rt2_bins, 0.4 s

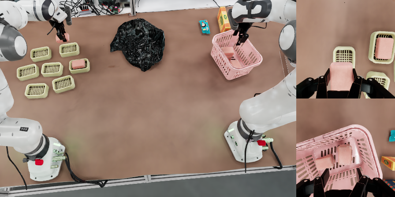R 511 -578 187, 0 0 -100, 100 -2 0, 68. L 687 456 130, 0 0 -100, -99 -12 0, 54. Camera -288 -18 1116, 45 -2 -90, -8 -100 -2

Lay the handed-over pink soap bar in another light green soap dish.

0 128 129 109 128 128 132 65 127 127 110 128 128 128 217
